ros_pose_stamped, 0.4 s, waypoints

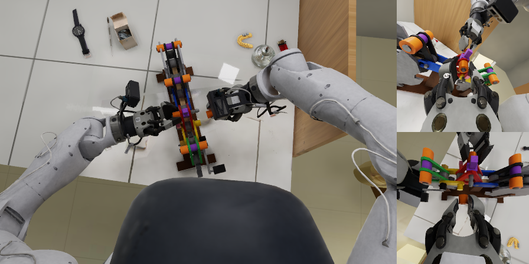R 416 0 198, -27 69 -67, 91 40 4, 21. L 394 102 202, 35 -94 2, -81 -30 50, 23. Camera 177 14 1030, 21 2 -98, 11 -99 0
right_pose: {position: {x: 0.4164, y: -0.0001, z: 0.1980}, orientation: {x: -0.491, y: -0.770, z: -0.239, w: 0.330}}
right_gripper: {position: 0.0213}
left_pose: {position: {x: 0.3944, y: 0.1016, z: 0.2025}, orientation: {x: 0.660, y: -0.236, z: 0.461, w: 0.544}}
left_gripper: {position: 0.0228}

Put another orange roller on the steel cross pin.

right_pose: {position: {x: 0.4271, y: 0.0154, z: 0.2084}, orientation: {x: -0.507, y: -0.729, z: -0.261, w: 0.379}}
right_gripper: {position: 0.0000}
left_pose: {position: {x: 0.3944, y: 0.1011, z: 0.2024}, orientation: {x: 0.663, y: -0.232, z: 0.463, w: 0.540}}
left_gripper: {position: 0.0000}
